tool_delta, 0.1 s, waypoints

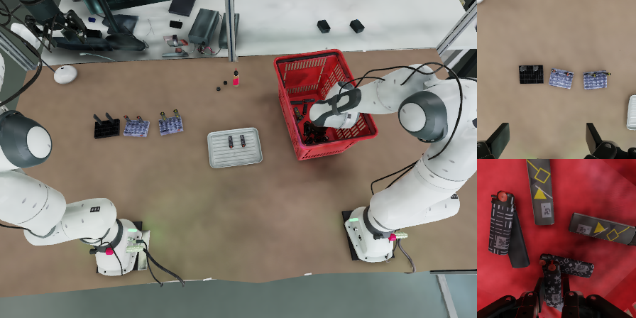R 334 1140 597, -18 96 -19, 71 0 -70, 26. L -570 635 706, 1 100 -1, 99 -1 15, 88. Camera 1166, -1 91 41, 100 1 0

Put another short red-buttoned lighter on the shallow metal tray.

R496499480500500500475
